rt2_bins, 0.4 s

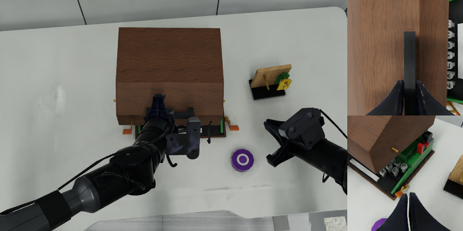R 287 -243 182, 66 47 -58, 58 -81 0, 0. L 320 -26 196, 68 -28 -67, -69 6 -72, 9. Camera 23 -17 946, 37 -2 -93, -7 -100 0

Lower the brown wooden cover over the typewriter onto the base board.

0 127 130 128 130 129 129 255 124 115 124 128 129 128 255
